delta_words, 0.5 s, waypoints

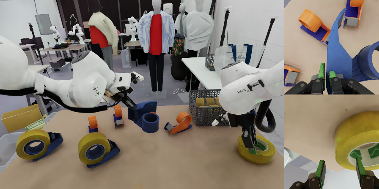R 409 492 460, 31 92 -23, 58 0 81, 51. L -63 385 630, 41 83 39, 56 11 -82, 4. Camera 569, -3 45 89, 100 7 0

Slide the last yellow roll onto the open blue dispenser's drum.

R right 10 down 28 near 4 tipaway 0 close 40 L right 0 tipaway 0 close 4
